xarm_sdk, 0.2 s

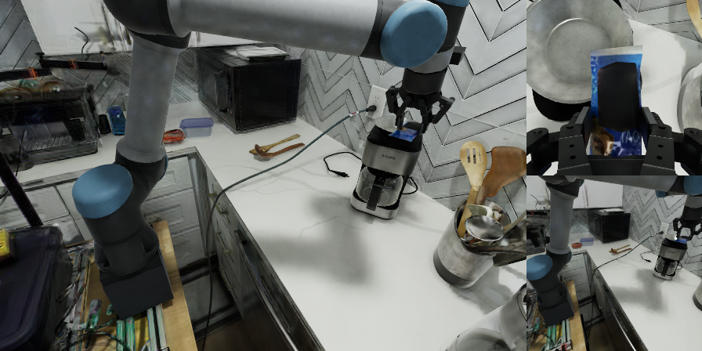R 691 -205 323, 32 12 -94, 34 -94 0, 41. Camera 98 -566 570, 39 73 -56, 89 -46 1
arm.set_servo_cartesian([691.5, -205.4, 322.8, -179.9, -20.1, 19.8])
arm.set_gripper_position(409)

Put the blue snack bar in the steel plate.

arm.set_servo_cartesian([708.9, -186.6, 318.9, -179.6, -20.0, 19.8])
arm.set_gripper_position(8)
